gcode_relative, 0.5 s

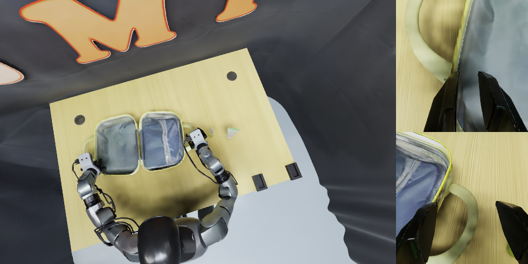R 402 -165 112, 83 18 -53, 21 -98 0, 59. L 392 327 78, 58 3 -81, 6 -100 1, 19. Camera 193 -139 1057, 21 -5 -98, -26 -97 0

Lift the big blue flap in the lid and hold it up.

T1 G91 G1 X-0.1 Y-0.5 Z-0.4 A0.0 B0.0 C0.0 S60.2
T2 G91 G1 X9.7 Y-70.8 Z62.9 A-2.9 B-14.9 C-14.7 S81.7
